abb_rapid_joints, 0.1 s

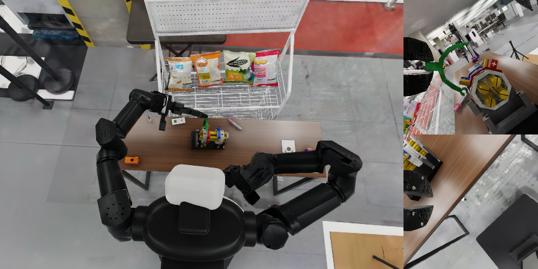R joints 73 -121 -62 -151 49 -31 58, 231 -98 189, 24 24 -94, -72 70 0, 14. L joints -74 27 -78 -52 -93 -50 54, 517 -6 212, -8 -95 -31, 57 21 -79, 16. Camera 4 -26 1327, 35 2 -94, 5 -100 -1
T_ROB_R: MoveAbsJ [73.2,-121.3,-62.4,-151.4,48.6,-30.7,57.9], vmax, fine, tool0;
T_ROB_R: g_MoveTo 13.9;
T_ROB_L: MoveAbsJ [-74.0,26.6,-77.9,-51.7,-92.7,-50.2,54.3], vmax, fine, tool0;
T_ROB_L: g_MoveTo 15.5;

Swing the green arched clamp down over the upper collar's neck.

T_ROB_R: g_MoveTo 14.4;
T_ROB_L: MoveAbsJ [-73.4,24.8,-78.7,-48.4,-94.3,-48.0,58.0], vmax, fine, tool0;
T_ROB_L: g_MoveTo 0.0;
